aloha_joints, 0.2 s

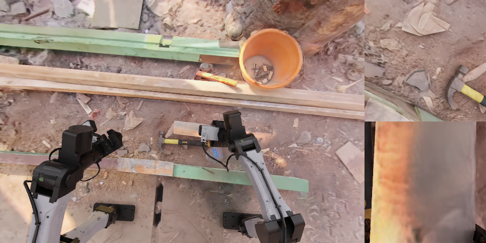R joints 18 107 86 -47 -17 -70, 397 -132 122, 24 38 -89, 97 -4 24, 63. L joints -10 85 97 -78 -1 -43, 319 262 271, 40 -4 -91, 49 -83 26, 94. Camera 285 -26 914, 19 4 -98, 6 -100 -3
[-0.174, 1.488, 1.699, -1.365, -0.024, -0.748, 1.00, 0.309, 1.869, 1.495, -0.828, -0.298, -1.224, 0.67]

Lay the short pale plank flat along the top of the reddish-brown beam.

[-0.224, 1.534, 1.695, -1.316, -0.046, -0.939, 1.00, 0.412, 1.783, 1.474, -0.772, -0.207, -1.022, 0.23]
